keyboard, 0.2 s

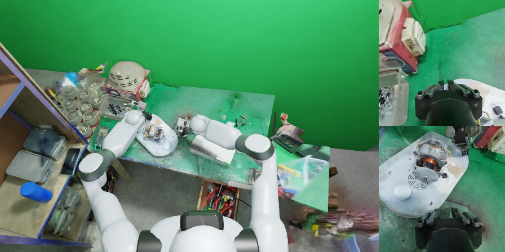R -56 1267 650, -42 85 33, 16 -28 95, 30. L -233 1255 765, 10 79 60, 93 13 -34, 10. Camera 1282, 1 88 48, 100 -1 0

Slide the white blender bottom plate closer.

R> s5 x1 L> a4 s15 e3 j2 x1
